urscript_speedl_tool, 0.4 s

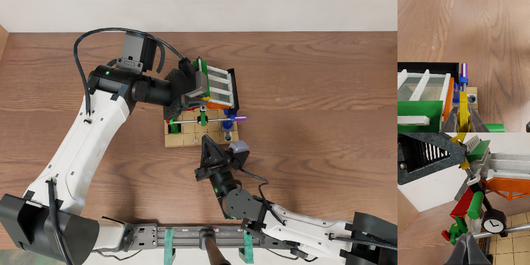R 21 577 181, -36 0 93, 79 52 31, 0. L 10 520 263, 83 55 8, 10 0 -100, 8. Camera 784, 0 94 33, 100 0 0

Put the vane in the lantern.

speedl(in_tool([0.000, 0.000, 0.000, 0.00, 0.00, 0.00]), a=5) # right
rq_move(255) # right
speedl(in_tool([0.006, 0.007, 0.001, -0.06, 0.04, -0.01]), a=5) # left
rq_move(255) # left
